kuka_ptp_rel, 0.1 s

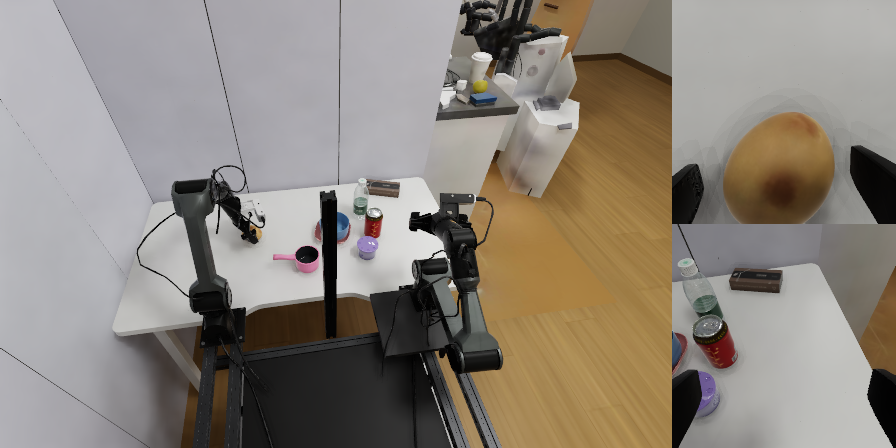R joints -2 1 -29 -7 61 9, 114 -332 274, 86 -14 -50, -18 -98 -5, 106. L joints -2 117 -69 -22 42 87, 379 230 34, 8 -27 -96, -96 -29 0, 99. Camera -554 60 963, 70 -11 -70, -16 -99 0

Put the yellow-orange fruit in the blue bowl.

L: GRIP(100.0)
